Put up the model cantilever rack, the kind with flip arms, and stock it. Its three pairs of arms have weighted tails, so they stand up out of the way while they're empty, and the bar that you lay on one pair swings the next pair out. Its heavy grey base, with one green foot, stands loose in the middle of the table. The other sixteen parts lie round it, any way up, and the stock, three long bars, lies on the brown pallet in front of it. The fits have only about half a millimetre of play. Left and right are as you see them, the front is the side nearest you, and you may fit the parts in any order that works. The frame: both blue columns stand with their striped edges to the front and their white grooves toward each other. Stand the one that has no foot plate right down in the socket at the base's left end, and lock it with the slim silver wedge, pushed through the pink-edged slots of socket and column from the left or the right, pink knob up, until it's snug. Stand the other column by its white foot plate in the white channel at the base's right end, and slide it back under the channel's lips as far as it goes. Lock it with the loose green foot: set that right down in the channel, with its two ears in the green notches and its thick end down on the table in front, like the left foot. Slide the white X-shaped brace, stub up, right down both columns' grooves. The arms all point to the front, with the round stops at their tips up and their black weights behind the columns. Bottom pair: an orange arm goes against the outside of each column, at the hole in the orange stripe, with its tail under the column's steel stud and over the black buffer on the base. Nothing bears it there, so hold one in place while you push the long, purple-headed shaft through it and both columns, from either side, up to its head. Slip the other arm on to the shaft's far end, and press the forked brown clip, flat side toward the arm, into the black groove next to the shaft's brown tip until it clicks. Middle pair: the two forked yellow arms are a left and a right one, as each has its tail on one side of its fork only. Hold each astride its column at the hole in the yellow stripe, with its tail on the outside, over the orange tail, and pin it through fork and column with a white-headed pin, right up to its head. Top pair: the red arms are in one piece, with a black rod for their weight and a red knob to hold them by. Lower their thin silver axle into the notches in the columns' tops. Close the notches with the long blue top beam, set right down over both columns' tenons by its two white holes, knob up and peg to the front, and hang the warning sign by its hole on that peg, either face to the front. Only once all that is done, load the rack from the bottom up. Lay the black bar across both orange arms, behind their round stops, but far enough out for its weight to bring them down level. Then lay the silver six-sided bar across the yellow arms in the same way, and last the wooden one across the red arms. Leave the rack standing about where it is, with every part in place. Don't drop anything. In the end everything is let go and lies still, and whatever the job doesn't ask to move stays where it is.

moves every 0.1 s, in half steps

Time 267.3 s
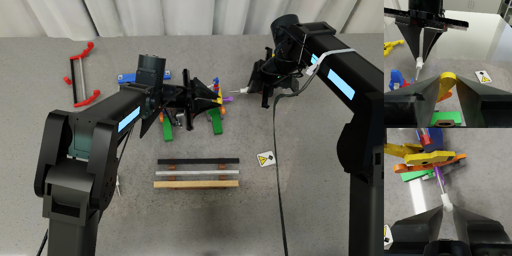C568 R542667346465593509518498598014 L521655330595531505507494400021

R513508507
R516510506496496500490
R510510501
R504510496
R500510496
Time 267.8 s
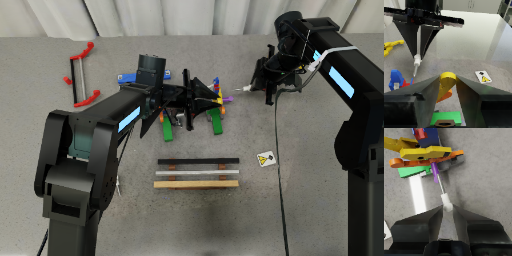C568 R544667348465593507516498599014 L521655330595531505507494400021

R502510498
R500510498
R500510498
R502506498
hold
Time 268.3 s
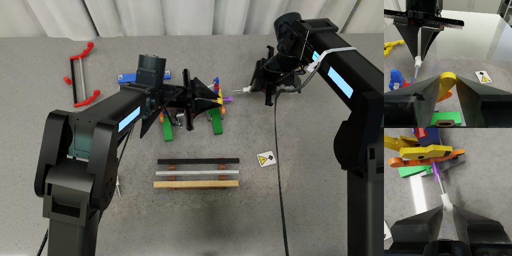C568 R544668347465594506516499599014 L521655330595531504507494400021

hold
L502492496
L503482490
L503474488
L501474490
L501476490
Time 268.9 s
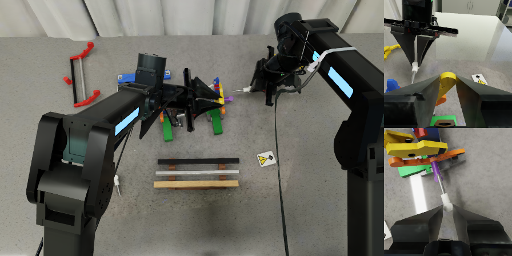C568 R544668347465594506516499599014 L522650327595531504506495400021

L501478490
L503480488
L503484486
L509486489
L515488495
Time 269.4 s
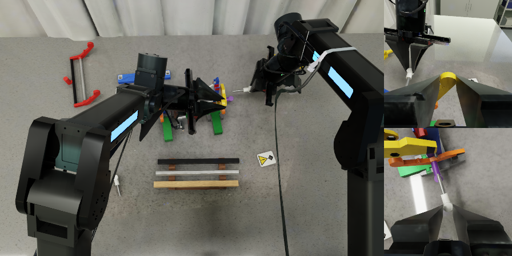C568 R544668347465594506516499599014 L523646324595530504505494400021

L510494501
L504498502
L497500506
L497500506
L497500506
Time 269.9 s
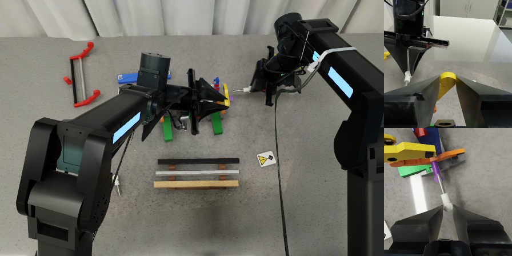C568 R544668347465594506516499599014 L524645323595531503505494400021

L497500506
L498500504
hold
hold
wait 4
R496500500 L501496508500496502490
